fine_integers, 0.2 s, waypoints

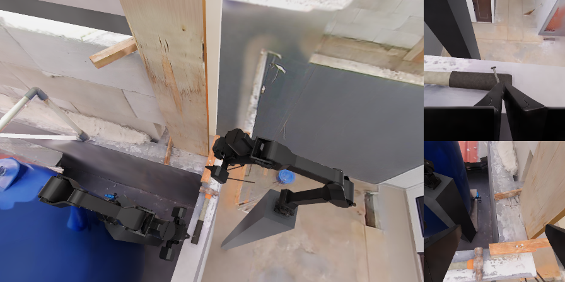R 143 -56 287, 31 69 -65, 92 -40 1, 86. L -106 56 78, -17 -65 -75, -97 26 -1, 1. Camera -176 -35 975, 49 -3 -87, -5 -100 1
14260,-5632,28670,-20968,-13795,-9681,8600,-10552,5617,7838,15235,-19863,5893,73

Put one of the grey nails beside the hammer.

14259,-5631,28675,-20970,-13786,-9679,8600,-15929,5193,2616,13094,-21013,5092,0
